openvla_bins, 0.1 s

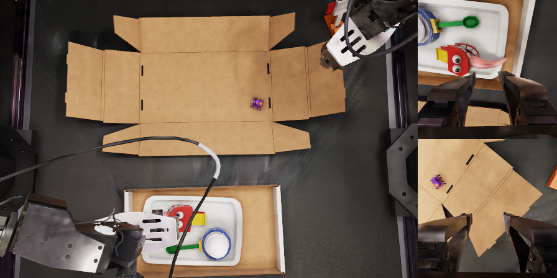R 228 -154 601, -20 10 98, 76 -61 21, 36. L -115 156 621, 8 8 99, -99 7 8, 31. Camera 717, 0 -12 -99

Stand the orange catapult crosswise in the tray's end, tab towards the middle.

132 121 129 127 131 132 137 128 128 128 126 126 110 115
